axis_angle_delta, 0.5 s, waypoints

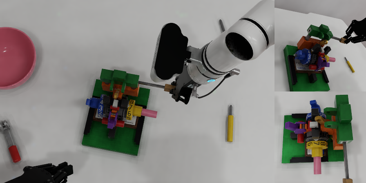R 387 -96 128, 8 26 -96, 96 -28 0, 12. L 233 133 172, 37 -77 -53, -48 -64 60, 12. Camera 102 9 1035, 30 -3 -95, -9 -100 0

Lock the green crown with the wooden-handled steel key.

right position: 0.4 1.4 0.0; rotation: 0.40 -0.29 -0.87 0.1; gripper: 0.0
left gripper: 1.0
